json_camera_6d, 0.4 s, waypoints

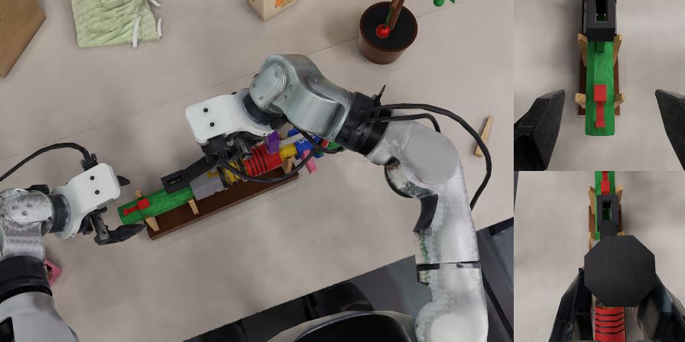R -55 -24 792, -55 48 68, -40 -87 29, 22. L -177 50 813, 65 -4 76, 40 86 -30, 66. Camera 940, 0 -30 -96
{"right": {"position": [-0.055, -0.024, 0.792], "rotation": [-0.731, 0.110, -0.673, -0.399, -0.870, 0.291], "gripper": 0.022}, "left": {"position": [-0.177, 0.050, 0.813], "rotation": [0.645, -0.502, -0.576, 0.402, 0.864, -0.303], "gripper": 0.066}}

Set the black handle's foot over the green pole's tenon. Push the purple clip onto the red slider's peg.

{"right": {"position": [-0.055, -0.021, 0.799], "rotation": [-0.729, 0.112, -0.675, -0.402, -0.868, 0.291], "gripper": 0.016}, "left": {"position": [-0.178, 0.049, 0.813], "rotation": [0.645, -0.502, -0.576, 0.402, 0.864, -0.304], "gripper": 0.066}}
